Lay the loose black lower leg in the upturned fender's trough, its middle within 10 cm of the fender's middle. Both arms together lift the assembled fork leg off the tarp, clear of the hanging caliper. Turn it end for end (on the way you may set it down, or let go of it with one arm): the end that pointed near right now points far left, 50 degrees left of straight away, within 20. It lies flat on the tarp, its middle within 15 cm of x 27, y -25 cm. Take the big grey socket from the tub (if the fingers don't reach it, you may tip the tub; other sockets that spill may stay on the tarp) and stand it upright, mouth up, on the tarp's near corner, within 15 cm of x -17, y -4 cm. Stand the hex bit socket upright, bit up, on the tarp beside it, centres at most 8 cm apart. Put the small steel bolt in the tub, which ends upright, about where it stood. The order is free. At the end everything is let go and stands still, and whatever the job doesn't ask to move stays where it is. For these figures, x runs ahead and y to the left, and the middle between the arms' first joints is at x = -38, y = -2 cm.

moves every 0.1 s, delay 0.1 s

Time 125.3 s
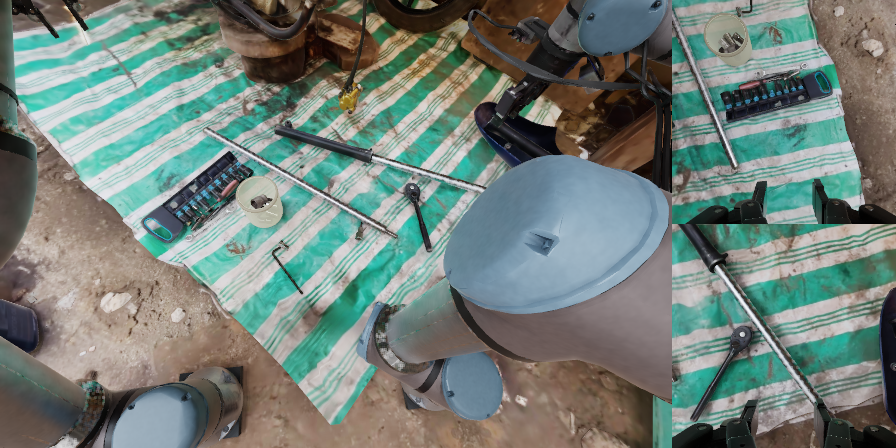C565 R607612372500600500585500553048 L389580379499600501419500441040

hold
L507510500498501498500
L526537498492504495500
L554576493483508489500
L584616482473513483500
L574602483476511485500
L592623466470512482500
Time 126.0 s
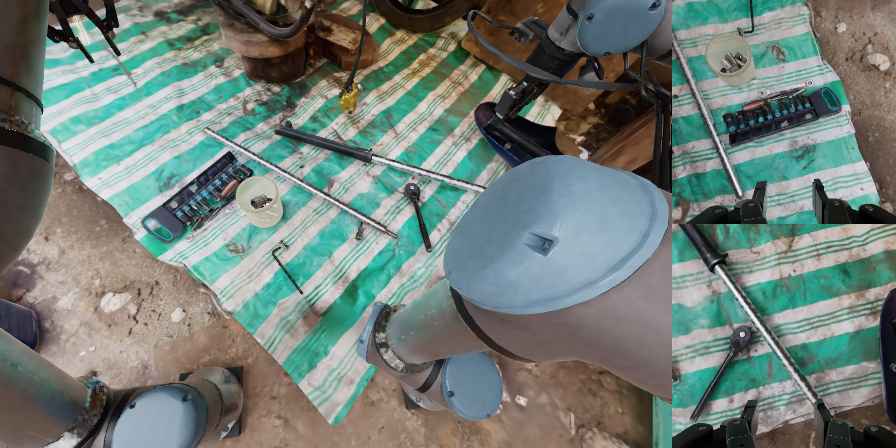C565 R606612372500600500585500553048 L400595378507599489416500446040

L569591470478509487500
L584608451472510484500
L564581460478507488500
L576594441473508485500
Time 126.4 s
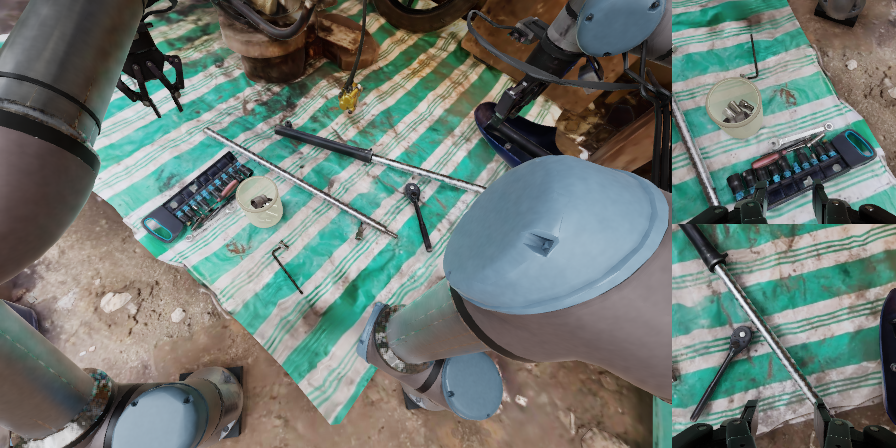C565 R606612372500600500585500553048 L419620370517593467412500453040

L557570453479505489500
L564577438476505488500
L561572434475505489500
L553562439478504490500
